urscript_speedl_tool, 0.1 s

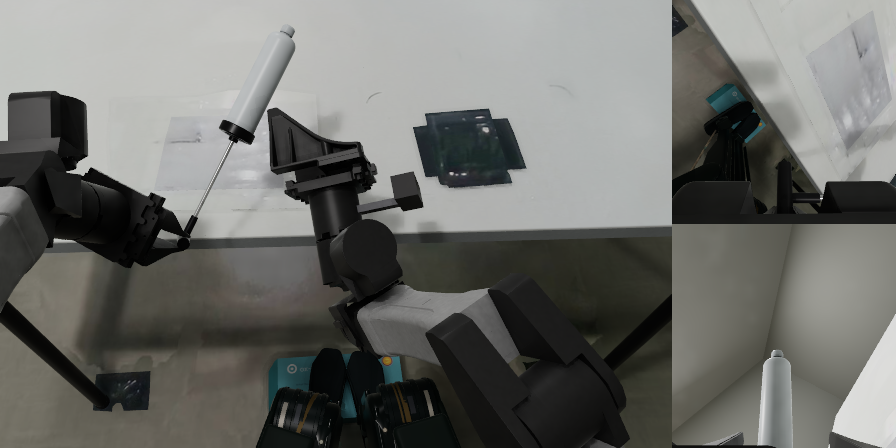R -62 498 481, -17 -42 89, 22 87 45, 73. L -182 556 358, 16 87 47, 45 -49 75, 12. Camera 639, 0 82 57, 100 0 0

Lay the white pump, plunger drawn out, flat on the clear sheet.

speedl(in_tool([-0.021, -0.022, 0.031, 0.03, 0.05, 0.01]), a=5) # right
rq_move(2) # right
speedl(in_tool([0.000, 0.000, 0.000, 0.00, 0.00, 0.00]), a=5) # left
rq_move(255) # left
